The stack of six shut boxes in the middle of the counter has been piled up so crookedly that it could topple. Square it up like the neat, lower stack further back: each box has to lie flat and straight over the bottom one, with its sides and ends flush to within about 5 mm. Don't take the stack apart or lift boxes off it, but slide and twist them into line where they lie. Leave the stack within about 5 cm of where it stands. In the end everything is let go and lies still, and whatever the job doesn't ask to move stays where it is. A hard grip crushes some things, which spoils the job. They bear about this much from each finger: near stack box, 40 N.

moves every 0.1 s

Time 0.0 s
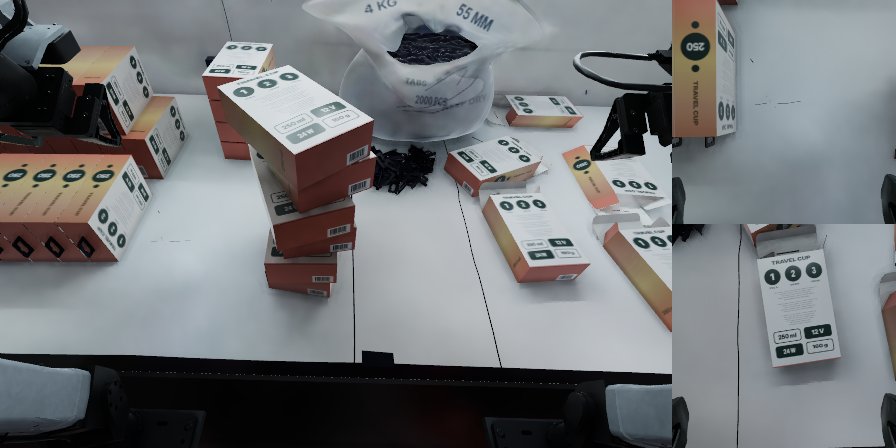C548 R595566339505588548600497495098 L416565347500587549600500499098

R494505510502496502500 L505506507499505499500
R487510520503492503500 L510511513499511497500
R477517531505486506500 L517519521499519495500
R468522536506480507500 L524523526499526493500
R457527538507475509500 L531527529501532491500
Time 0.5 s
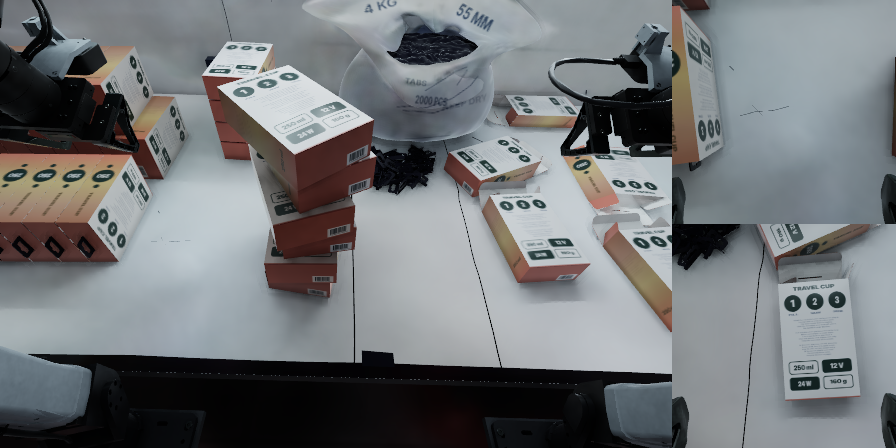C548 R590572350496584554600501506098 L419572354511589545599496484098

R450529538509472510500 L536529530502536489500
R442532534510469512500 L542531529505539487500
R437534530510466512500 L546531528507541485500
R431536520510464513500 L548531525510542483500
R428536513512463513500 L549530523512543481500
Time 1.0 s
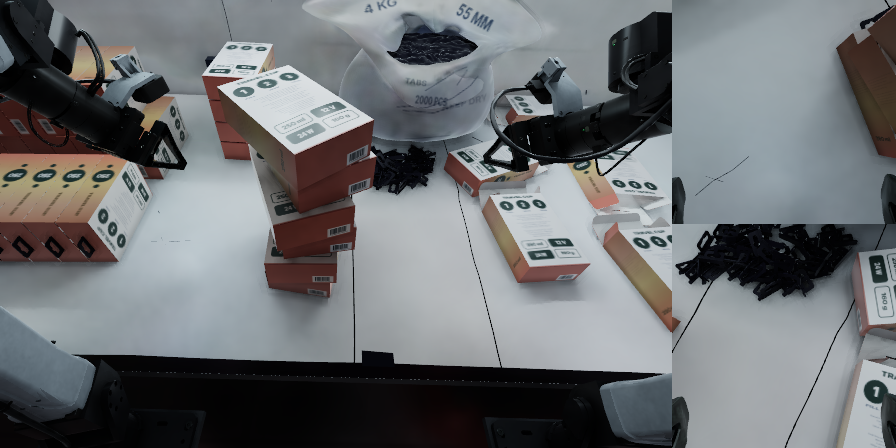C548 R569587366464572559590510543098 L433588366542583536581483444098

R427535501512462514500 L548528518515542479500
R427534492512462514500 L548526515518540478500
R430532481512462514500 L546522511521537477500
R433530472513463514500 L544518508522534476500
R441526464512465513500 L540515504522530475500
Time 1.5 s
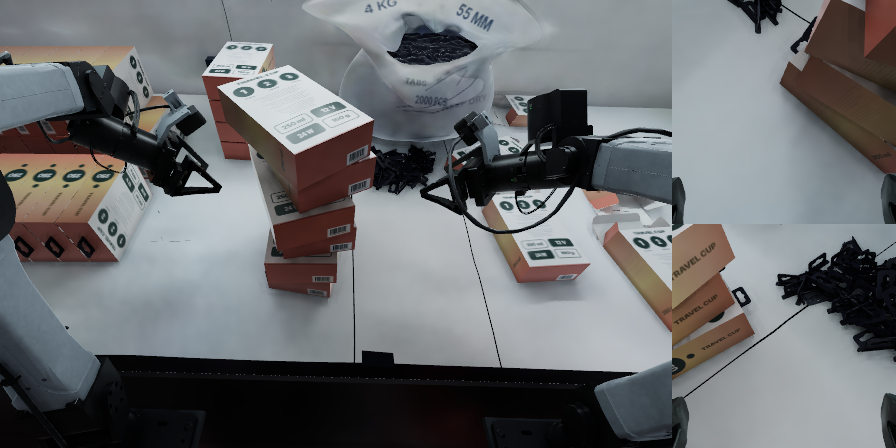C548 R542601365429553547560509579098 L447602371574564523545479413098

R447523459511466513500 L537512502523527475500
R456518458511469512500 L532508500522522476500
R462515457510472512500 L528505499522519477500
R470511460509476511500 L523501498520515480500
R475509463507479509500 L520500498518512482500
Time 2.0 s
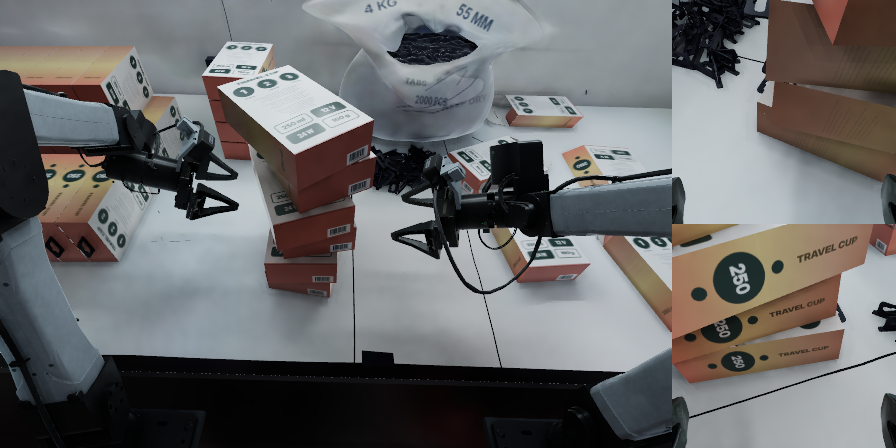C548 R526609351411537527530503595098 L456609371590540515520492402098

R484504475504485507500 L515496499513508487500
R490500484503490504500 L511493499508506490500
R495497492502494503500 L508492499505504493500
R496497494502496502500 L506493500504503494500
R496498494502496502500 L506493501504502495500
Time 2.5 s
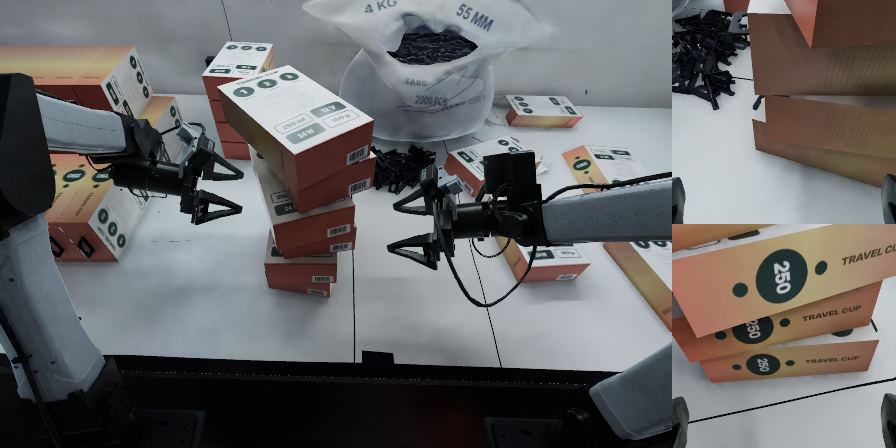C548 R524610347408533521523502597098 L458608370593533514515498401098

R496498494502496502500 L506493501503502495500
R497498496501497501500 L505495500502502496500
R498499497 L503497501501501498500
L501498502
L500497502
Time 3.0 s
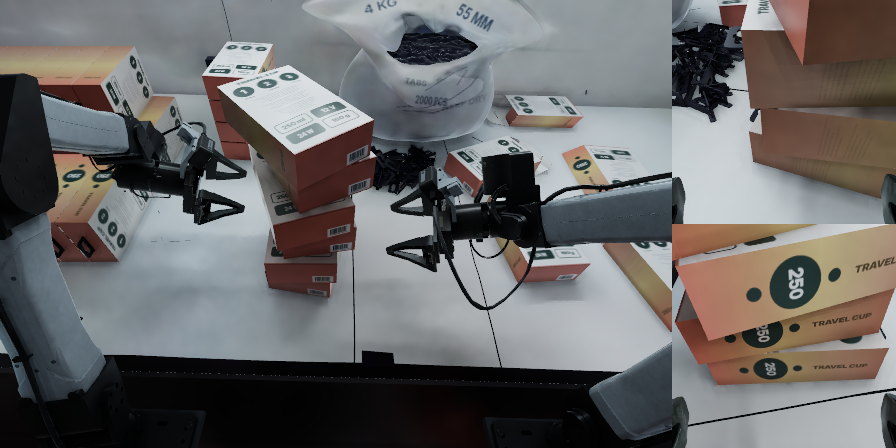C548 R523610346407532518520501598098 L459607370595529513514499401098

L500498501
L499498502
L500498501
L499498501
L499499501
hold
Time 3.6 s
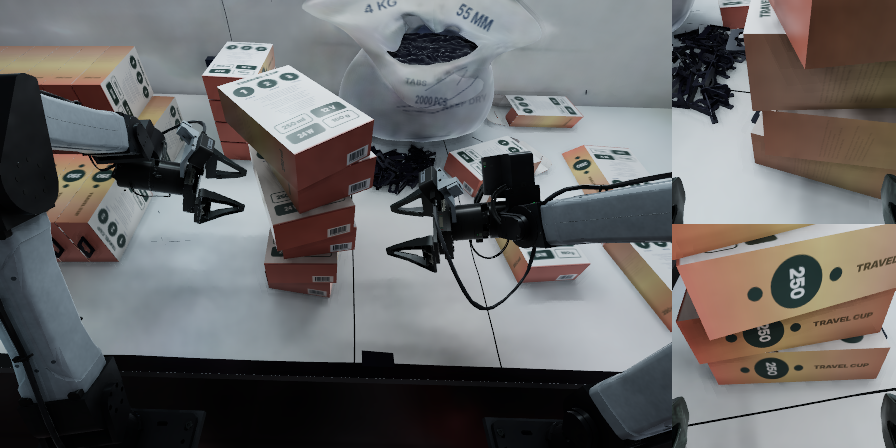C548 R523610346407532518520501598098 L459607370595529513514499401098

hold
hold
hold
R485512506499502500500 L509506495501500497500
R470524511498504499500 L518512491503499494500
R470532511494505498500 L524520483498499495500
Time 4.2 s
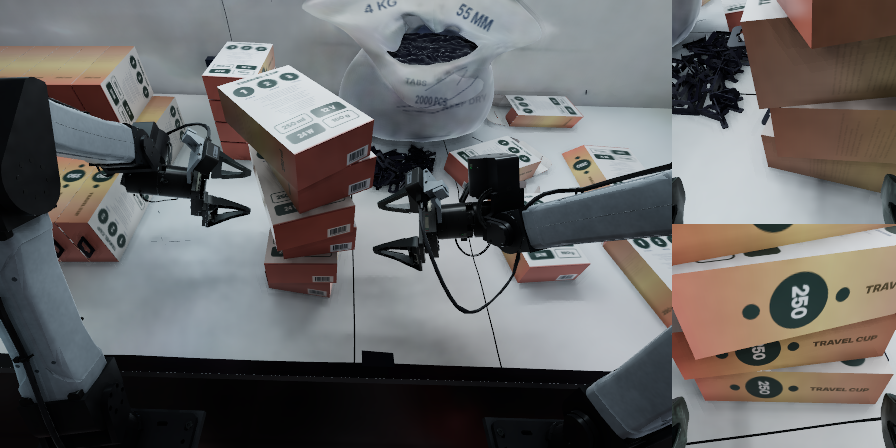C548 R516612347406529517517496598098 L462611371595527515513509401098

R480533512491507498500 L525519478491498497500
R478518517495507499500 L519510483491498498500
R469507519498506500500 L513504486491498498500
R471499518499505500500 L510501490493498499500
R480494519500506500500 L510498491496498500500
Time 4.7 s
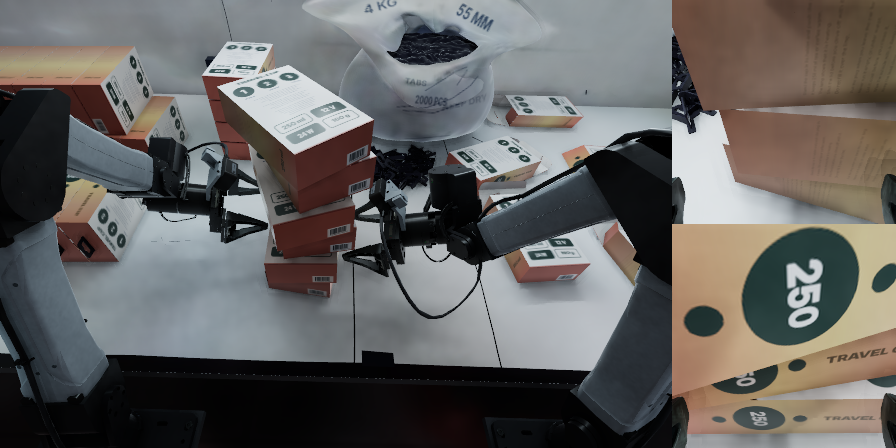C548 R505619350407531517518500598098 L469616367596525514514503401098

R485491516502506501500 L515497496496500499500
R484487513505505502500 L518498500495502498500
R481481508507503504500 L519496499495503497500
R478475504509501506500 L522494497495505496500
R484477507506501505500 L524495495495506496500
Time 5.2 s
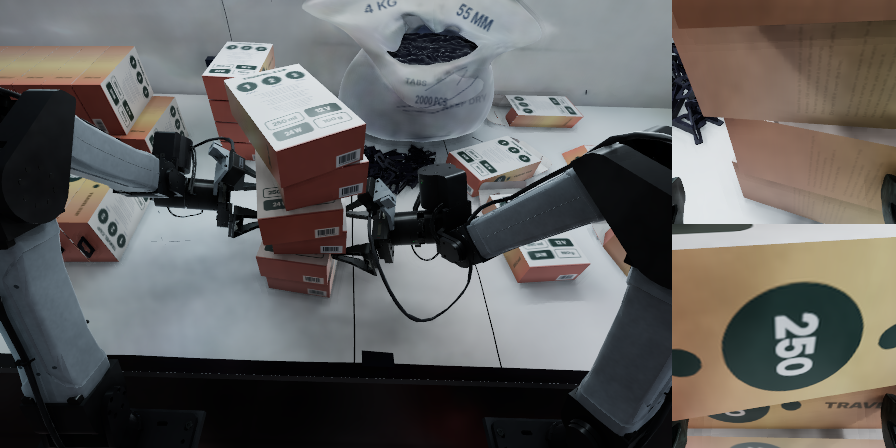C548 R500617350406529519518495598098 L471614370596525516516503401098

R494482513503502503500 L525497492494507495500
R495480516504501503500 L526497491495508495500
R495478518505500504500 L528496492496508496500
R494478517506500504500 L527496491497508496500
R493478516506500504500 L526496490497507496500
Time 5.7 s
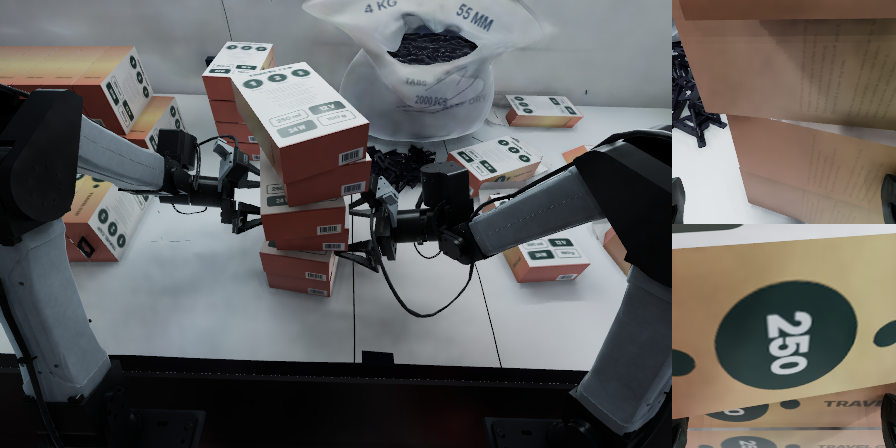C548 R502618351406529520520496598098 L473614372596525516516502401098

R492478514506500504500 L524497489497507496500
R491478513506500504500 L523497487496508496500
R490478512506499504500 L522497486495508496500
R490478512506499504500 L522497486496508496500
R490478512506499504500 L522497486497508495500
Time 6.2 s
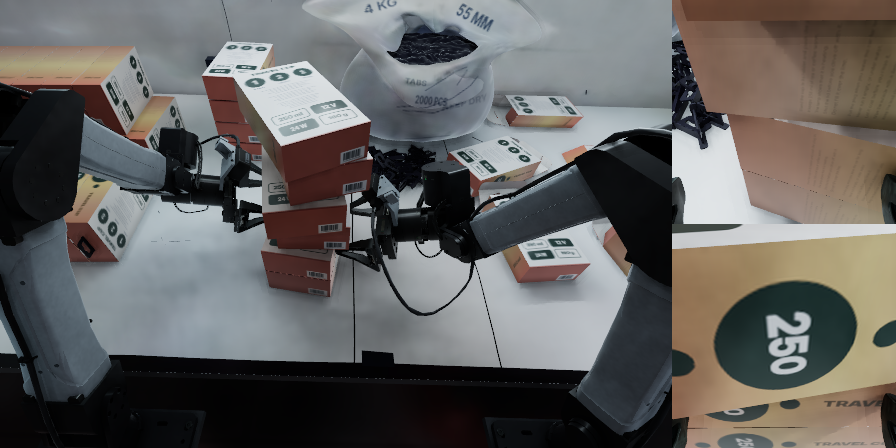C548 R502618352407529520520497598098 L473614373596525516516502401098

R490478512506499504500 L522497486497508495500
R490478511506499504500 L522497485497508496500
R489478511506499504500 L522497485497508496500
R489478511506499504500 L522497485497508496500
R514487503499501501500 L501502493495503501500
R538497496491502497500 L480506500493499507500
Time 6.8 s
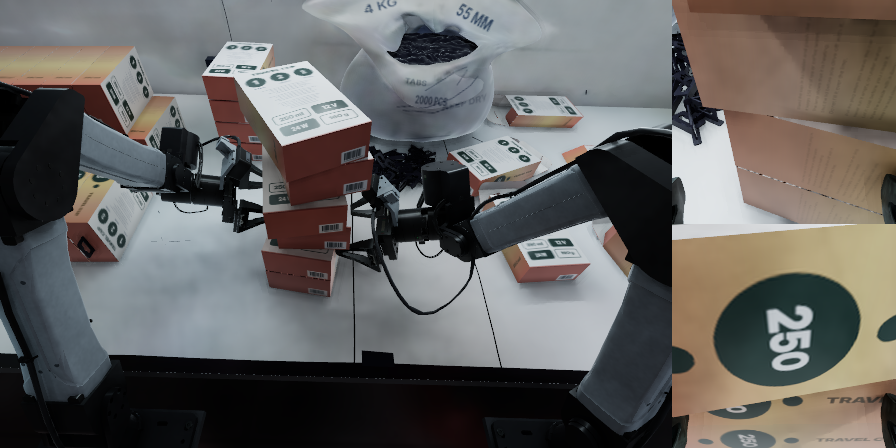C548 R504619351407532518520501598098 L473615371595527513516494401098

R535472509495502499500 L484482502500501505500
R523444527505502503500 L491459506511502504500
R504435530512500505500 L503460505512502503500
R499441526512500505500 L512464501511501502500
R494468516507500503500 L514479498507500502500
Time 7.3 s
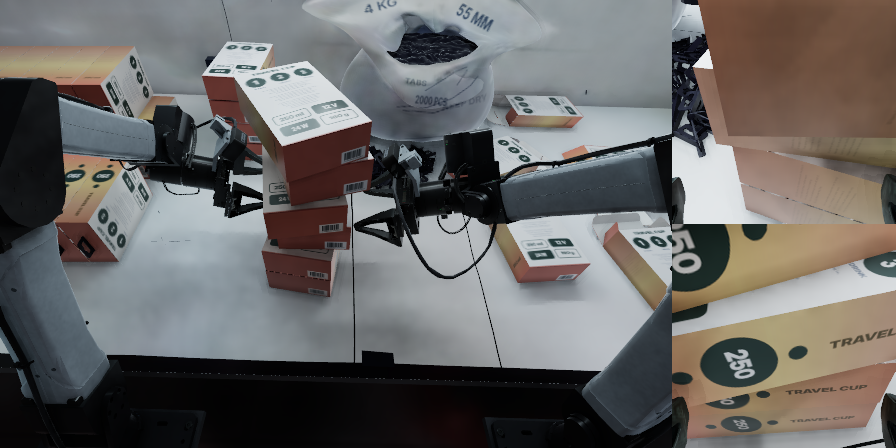C548 R510607356408534519522505597098 L473605372595529512513498401098

R489488513504501501500 L514492495
R482492501503498502500 L515500494496501500500
R476492491503495503500 L518504493492503498500
R475482488505495505500 L519501491492505496500
R470473485508494506500 L523498487491507495500
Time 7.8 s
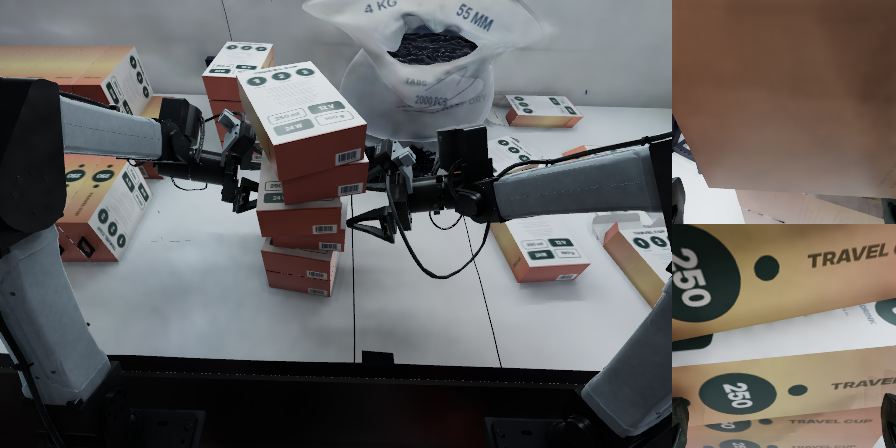C548 R506604355406530517518500598098 L476603373595529512513497401098

R473474485506496505500 L518495479493507494500
R477476487505498505500 L514491471495507494500
R475476484505498504500 L512491468495507493500
R474476482505497504500 L511490465496508493500
R477476484505497504500 L514489467497509492500
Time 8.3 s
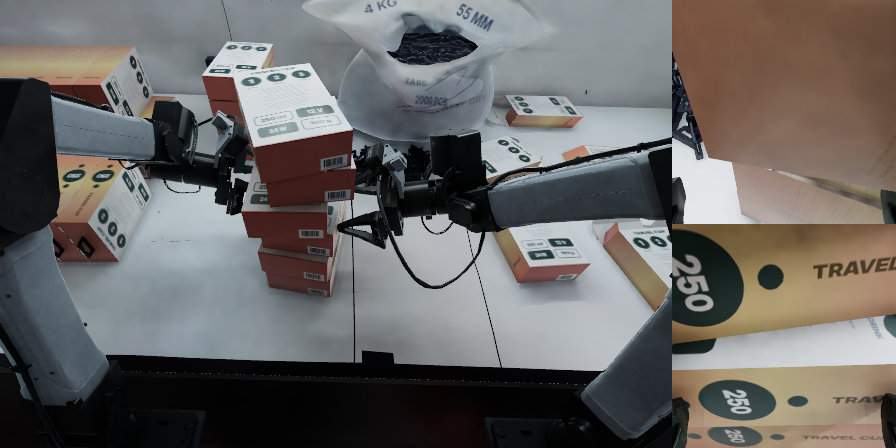C548 R502604353406530518518500598098 L473604371594530513515494401098

R479476486505497505500 L517489469498509492500
R481476488505497505500 L519489472499509492500
R482476490505496504500 L520489473498509492500
R483476491505496504500 L521489474498509492500
R483476491505496504500 L521489474498509492500
R483476491505496504500 L521489474498509492500
R484476491505496504500 L522489474498509492500
R484476491505496504500 L522489474498509492500
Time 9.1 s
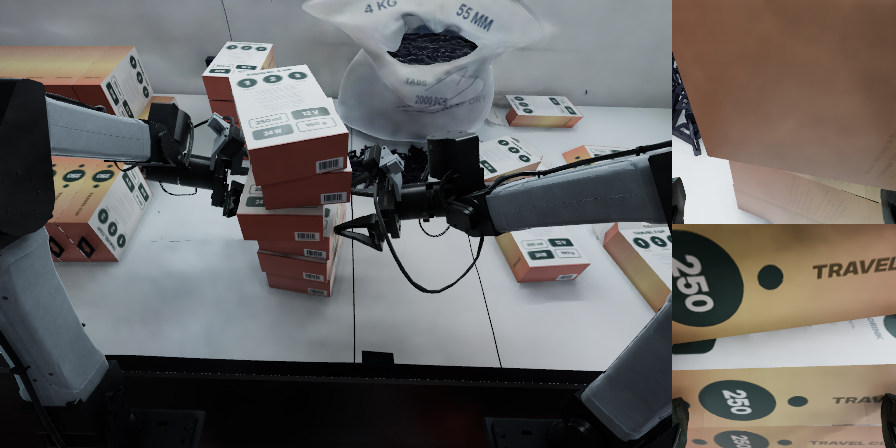C548 R501604352406529518519500598098 L472604370595530513516494401098

R484476491505496504500 L522489473497509492500
R484476491505496504500 L522489473497510492500
R484476491505496504500 L522489473497510492500
R485478491504497504500 L521489474498509493500
R488480490503498503500 L520490475498509493500
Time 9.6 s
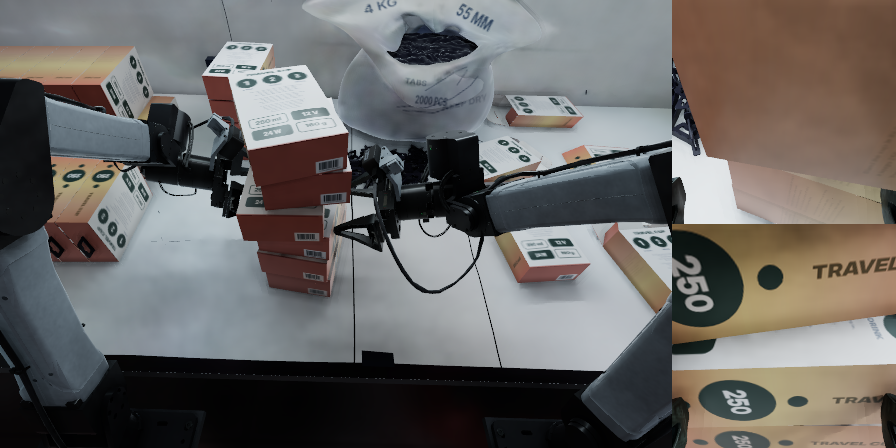C548 R501604352406529518519500598098 L472604370595530513515494401098

R490483490502499503500 L519491475498508494500
R491485490502500502500 L519492475499508494500
R492485491 L518492476499507494500
R491485492502499502500 L518492476498507494500
R491485493502499503500 L518492477498507494500
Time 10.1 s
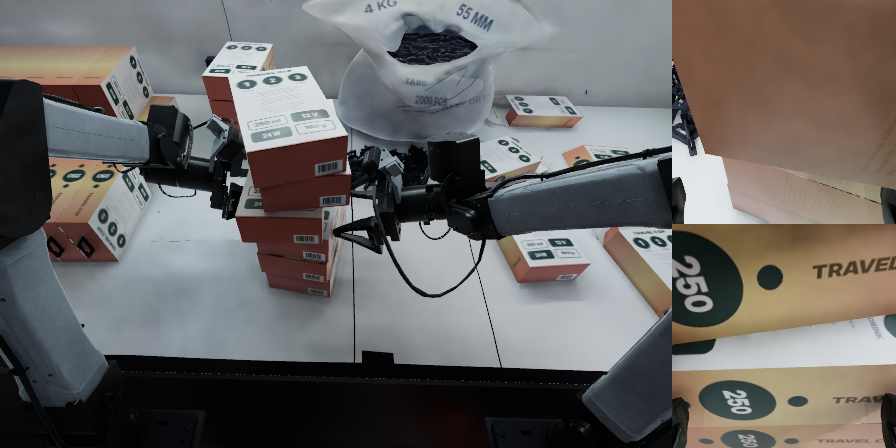C548 R501604351407530519520500598098 L472604369595530513515494401098

R491485494502499503500 L518492477497507494500
R491485493502499503500 L518492477497507494500
R491485494502499503500 L518492477497507494500
R491485494502499503500 L518492478498507494500
R491485494502499503500 L518492478498507494500
R491485494502499503500 L518492478498507494500
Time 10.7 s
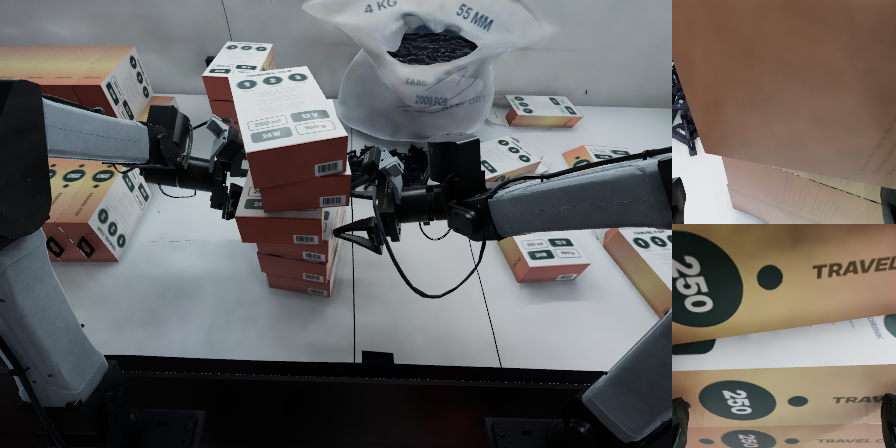C548 R501604350406530519520500598098 L472604369595529513515494401098

R489483492503499503500 L517492477497507494500
R487482491503498503500 L515491476497507494500
R485480490504498504500 L514491475497507494500
R484478489504498504500 L513490475497507494500
R485479490504498504500 L514490477498507494500
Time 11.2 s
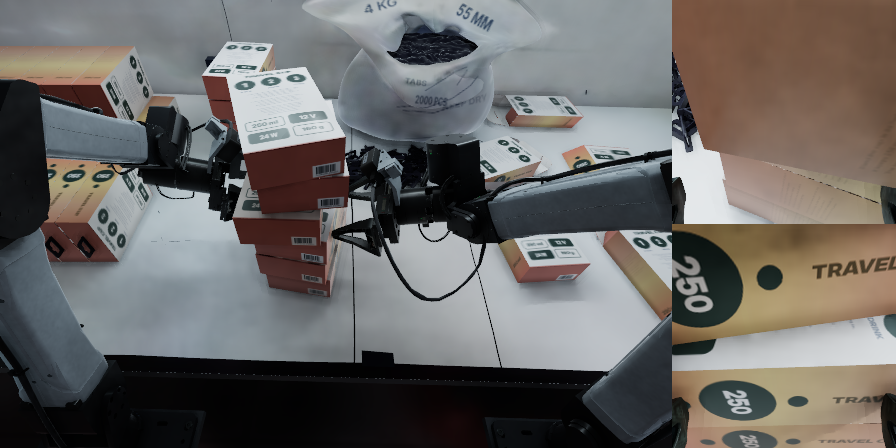C548 R500604349407530519520500598098 L471604368595530512515492401098

R486479492505498504500 L515489478499507493500
R487479493505498504500 L516489479500507493500
R487479493505498504500 L516489479499507493500
R487479493505498504500 L516489479499507493500
R487479493505497504500 L516489479499507493500
R487479493505497504500 L516489479499507493500
R487479493505497504500 L516489480499507493500
R487479493505497504500 L516489480499507493500
R505488496500501503500 L488491492504503497500
R523498499496505502500 L459493505510499501500
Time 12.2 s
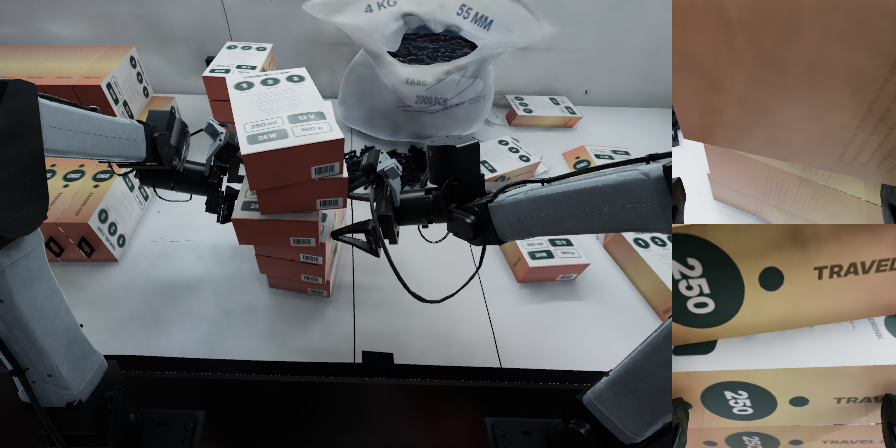C548 R501604348407530520521501598098 L470604365595530509514487402098

R519478499497505502500 L462468504517500501500
R510457502498505502500 L472450500521501502500
R492452505501503502500 L493450491517503501500
R481456513503503502500 L501453491516504501500
R480472514503503502500 L506473493511502500500
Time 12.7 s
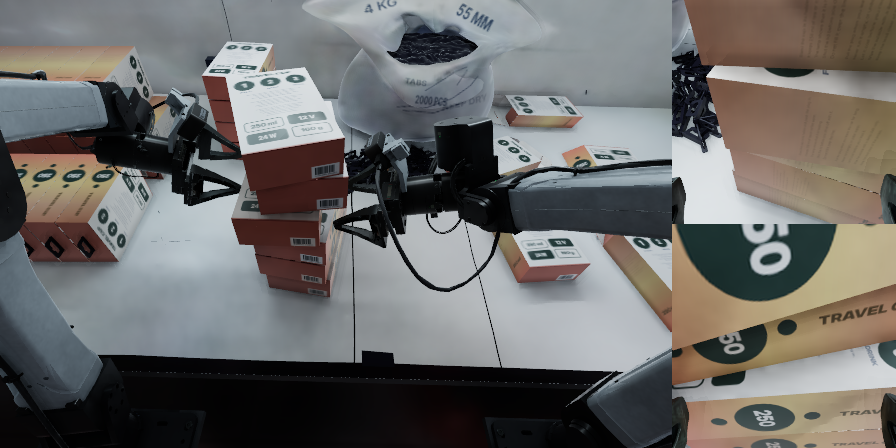C548 R501595347407531519522506597098 L462590364595530513514498401098

R483483514503504502500 L512492494506502500500
R484487512504504503500 L518497495501503498500
R482485509506503504500 L521498494495504495500
R483478504507502505500 L521494496494504494500
R484474501508501506500 L523492496493504492500
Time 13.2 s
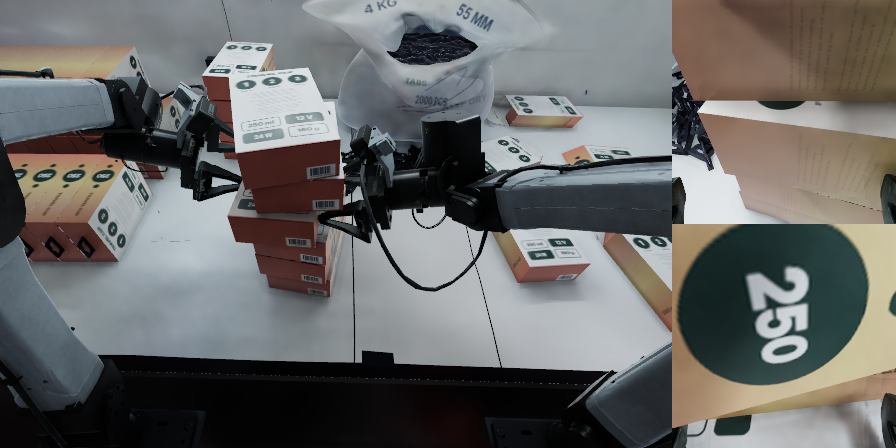C548 R495592347406528519520502598098 L466588366595529512512504401098

R495476503506501504500 L528495493493505493500
R508479507504501503500 L532498489492505494500
R512478508505500503500 L536498487492506494500
R513476507506499504500 L537498485491506494500
R509475506507499504500 L533498484491506496500
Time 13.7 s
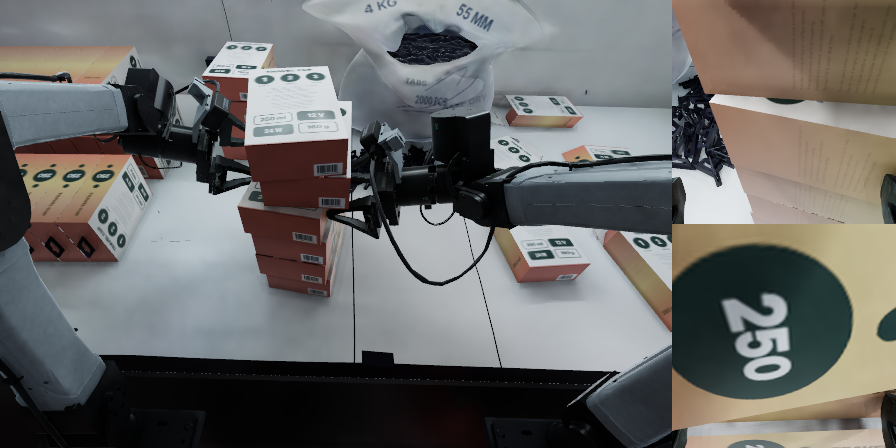C548 R499592349406528520522502598098 L471588369595527513512504401098

R505475504507499504500 L529499483491506496500
R501475503507499504500 L525498482493506496500
R498475502507499504500 L523498481494507496500
R497475501507499504500 L521498480494507496500
R496475501507499504500 L520497481495507496500
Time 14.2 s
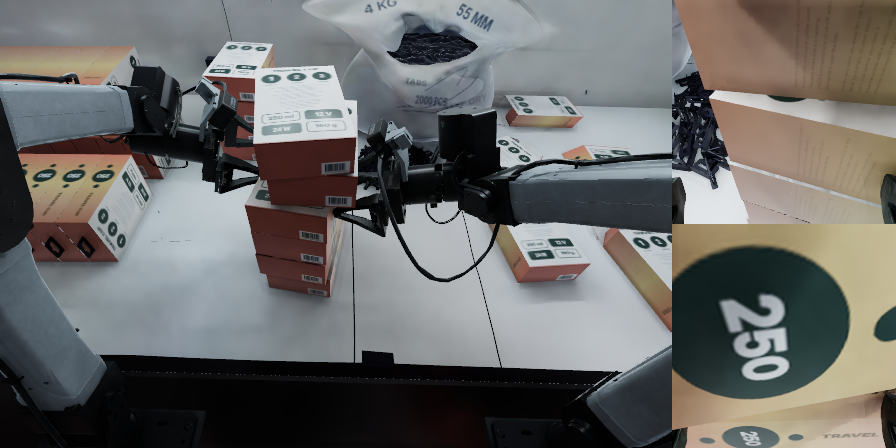C548 R501592350406528520522502598098 L473588370595528513513502401098

R496475501507499504500 L520497481496507496500
R496475501507499504500 L520497481496507496500
R496475501507499504500 L520497481496507496500
R496475501507499504500 L520497481496507496500
R523487496502501498500 L500499492497503499500
R550499491497503492500 L479501503498500502500
R545478509499503494500 L483482511502500502500
R526456529505501499500 L490466517506500501500
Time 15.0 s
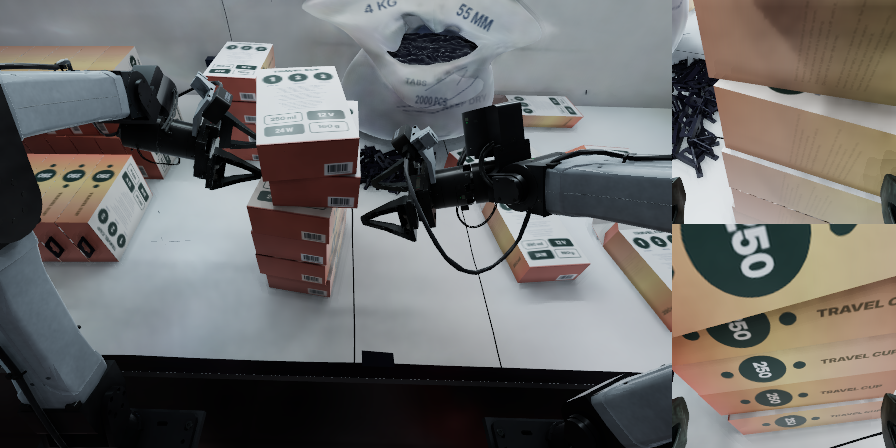C548 R513592348410538519525512596098 L470585369595530510512494401098

R505447531509498502500 L510461507508500501500
R500452525509498503500 L523466500509499501500
R494472515507500502500 L525480492503499501500
R488482513506501502500 L518489487497498501500
R484488504505500503500 L514499494493499500500
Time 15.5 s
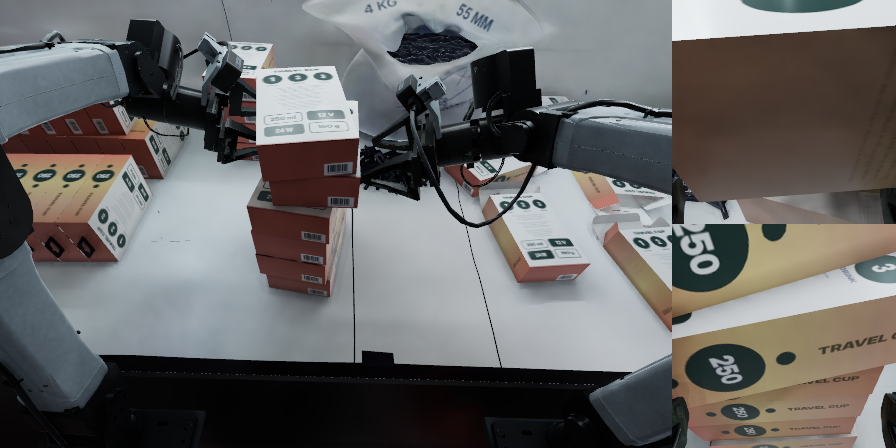C548 R511579354408534520522504597098 L478574370595528511510505401098

R480489495504498503500 L516505499492501499500
R481485490504498503500 L515503496493503498500
R479480487506498504500 L517501491493506496500
R480481488505499504500 L511495483495506495500
R479482488504500503500 L506489477497506494500
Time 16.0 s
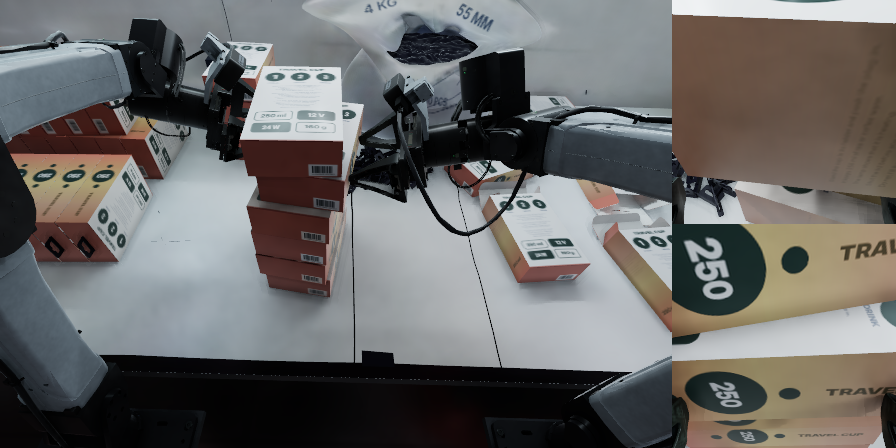C548 R506578353407532519521501598098 L477574372595529512513500401098

R476482486504499503500 L503489474498507494500
R476482484504498504500 L502489472499507494500
R479482486504498504500 L505487474502507494500
R482483488504499503500 L509487476503508494500
R486483489504498503500 L512487477502508494500
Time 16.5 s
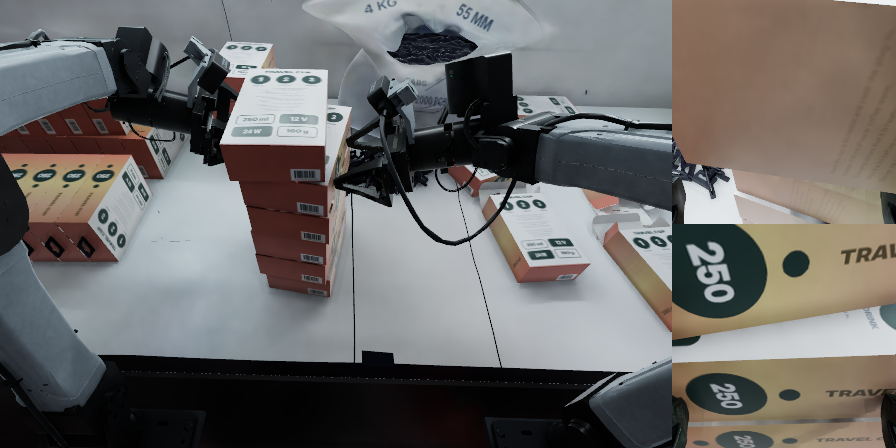C548 R501578350407532520521501598098 L472575369595529512514496401098

R488483491504498503500 L515487479502508494500
R490483492504498504500 L517487481502507494500
R490483492504498504500 L517487481502507494500
R490483493504499504500 L517487480501507494500
R490483493504498503500 L517487480501507494500
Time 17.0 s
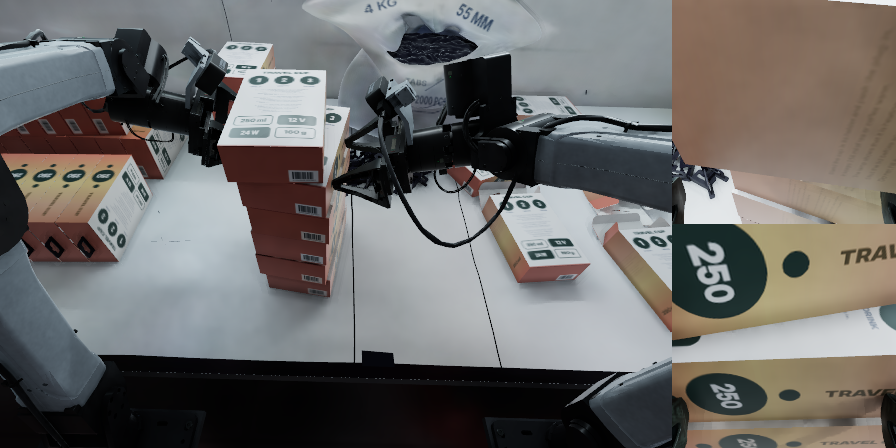C548 R501578350407532520521501598098 L472575369595529512513497401098

R490483493504498503500 L517487480501507494500
R490483493504498503500 L517487480501507494500
R503493496500501500500 L504494490501503497500
R516503498496504497500 L492501500501500500500
R521500497496504497500 L478499504503500501500
R523494498499503499500 L464496510506500501500
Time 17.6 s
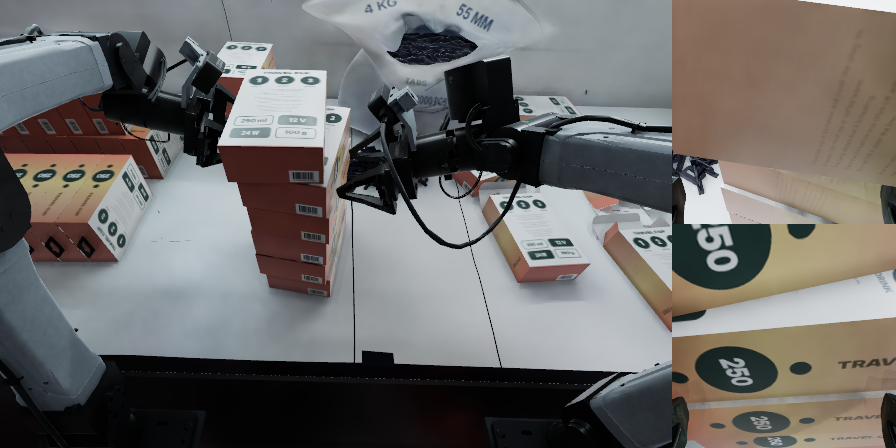C548 R503580348409537518522507597098 L469574367595530510513492401098

R515472508503502501500 L469475504511500501500
R506455514503501501500 L482454493516501501500
R491447516505501502500 L494451489515502500500
R482452516505501503500 L499459491511501500500
R482473513503502502500 L506478493508501500500
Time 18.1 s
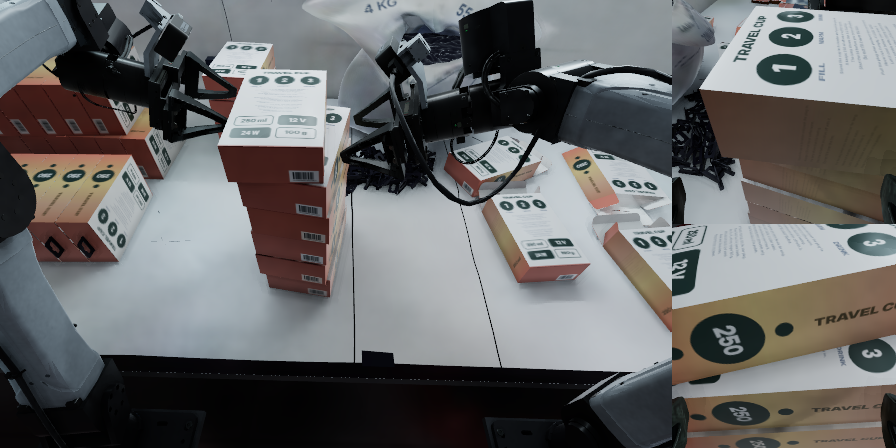C548 R502567351408536519522505597098 L464563367595530512512499401098

R483485512503503502500 L511492494505501500500
R484491508503503502500 L517496496500502499500
R482492503503502502500 L521499498495503497500
R484490496504501502500 L521498499494503496500
R486488492504501503500 L522498498493504496500
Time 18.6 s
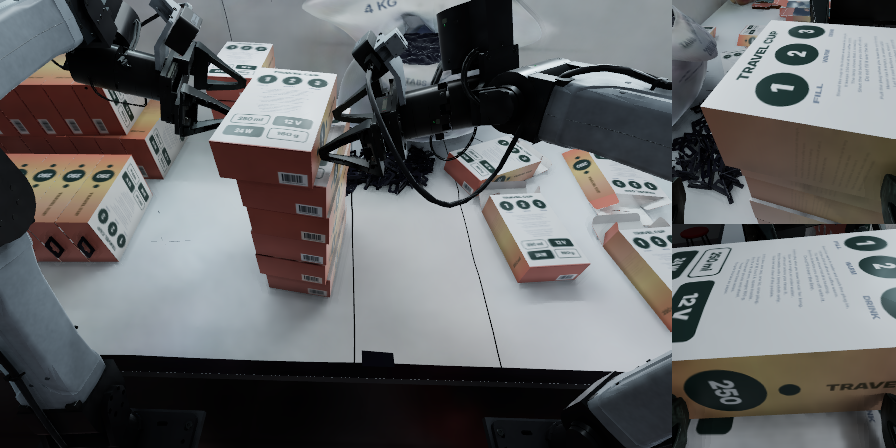C548 R496565349407533517519503598098 L467561368595529512511504401098

R498492495502501501500 L525497490494504496500
R507494496 L529495485495505496500
R510494495 L532496481495505497500
R511493494 L533496480494505497500
R508493495502498502500 L529496480495505498500
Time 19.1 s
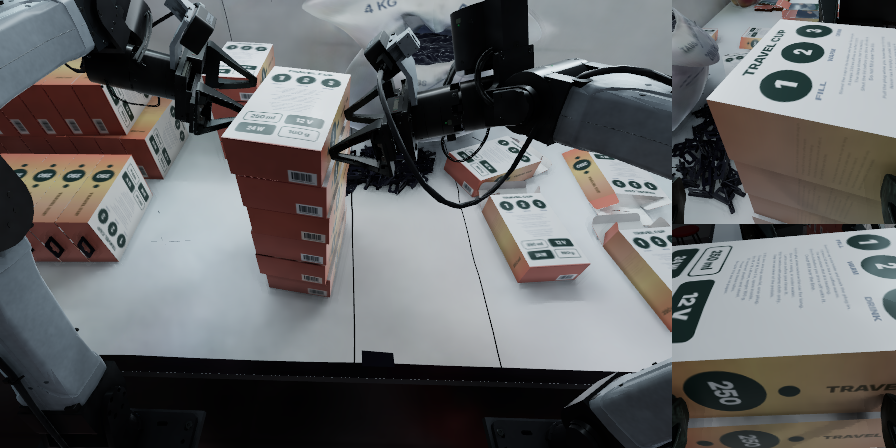C548 R500565350408534520522503597098 L472561369595529513512504401098

R504493495502497502500 L526496480494505497500
R500493495502497502500 L522496481495505497500
R498493495502498502500 L520496481496506497500
R497493495502498502500 L519496481496506497500
R497493495502498502500 L519495481497506497500
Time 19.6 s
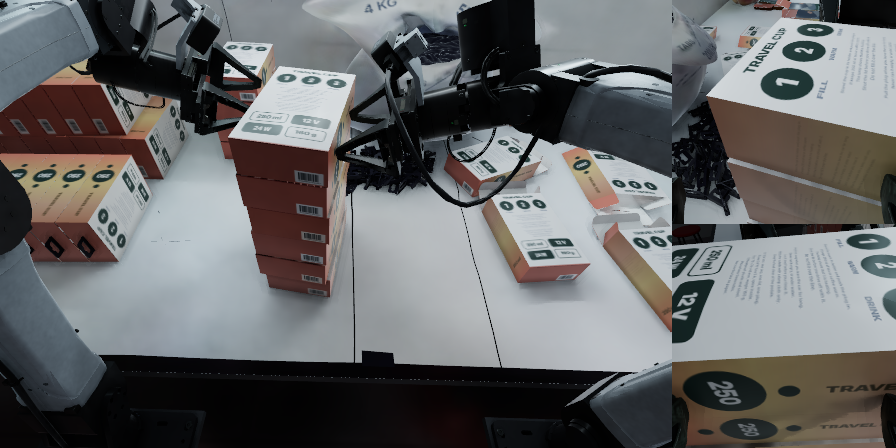C548 R502565350408534520522503597098 L473561369595529513513502401098

R497493495502498502500 L519495482497506497500
R497493495502498502500 L519495481497506497500
R497493495502498502500 L519495481497506497500
R497493495502498502500 L519495481497506497500
R493493498502497502500 L515496485497505497500
R490492500502496502500 L510497489496505497500
R490492500502496502500 L511497489496505497500
R490492501502496502500 L511496491499505497500
R502496502499501500500 L501498499502502498500
R513500503497504498500 L490501506504499500500
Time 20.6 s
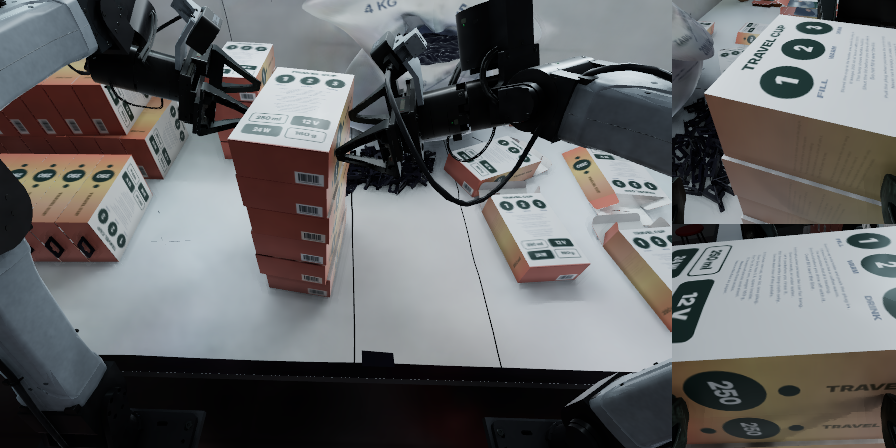C548 R502566349408536518521505598098 L473561368595530512512500401098

R520502501500504500500 L482505507502500499500
R524499500505503503500 L476509508500500499500
R526514499507502504500 L474531511
R523527498507501503500 L477550511505500499500
R516561499501500501500 L483574504504501499500
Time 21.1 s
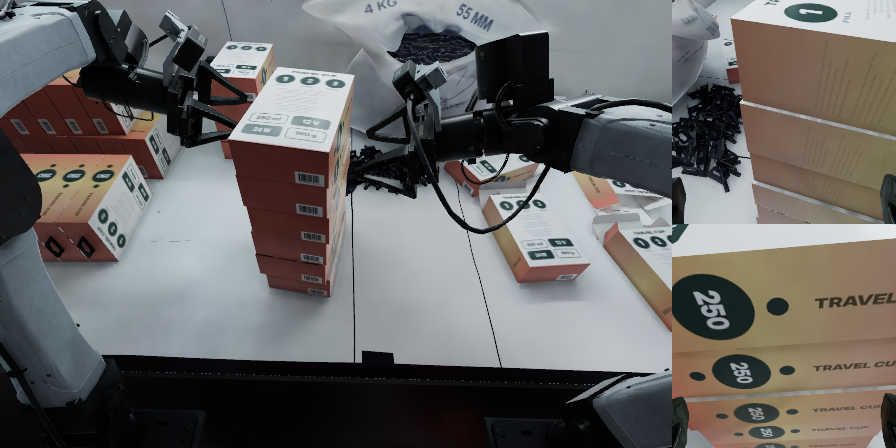C548 R509575349408533522523502597098 L466571371595530512513500401098

R512586502498499499500 L487591501
R505596501496499498500 L496599496498501499500
R500600500494500497500 L503599492495500499500
R494585500495501498500 L509589488494500500500
R490573502496502498500 L513579486492499501500
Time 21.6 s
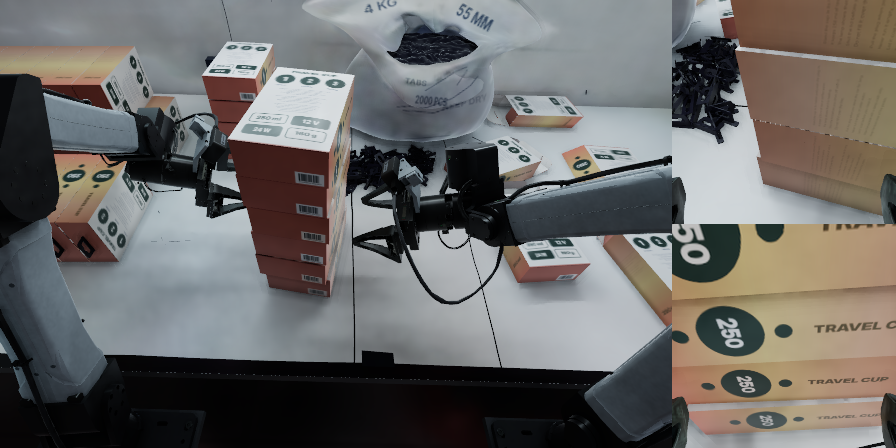C548 R509611349408533520521502598098 L465608372595529513512506401098

R485545506498502499500 L516557486491499501500
R483525511499503499500 L516540487489498501500
R485507513500504500500 L513517490492498500500
R486500514500504500500 L511503491495498500500
R487489517504504502500 L513497489495500499500
